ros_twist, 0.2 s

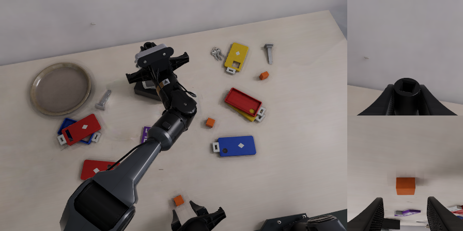R 129 -19 47, 63 15 -76, -24 97 0, 44. L 539 -12 210, 97 18 -17, 18 -98 1, 24. Camera 116 11 764, 37 -8 -92, -21 -98 0

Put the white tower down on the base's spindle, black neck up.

right_twist: {linear: {x: 0.000, y: 0.000, z: 0.000}, angular: {x: 0.00, y: 0.00, z: 0.00}}
right_gripper: {position: 0.045}
left_twist: {linear: {x: -0.003, y: -0.005, z: 0.000}, angular: {x: 0.02, y: 0.01, z: 0.04}}
left_gripper: {position: 0.000}
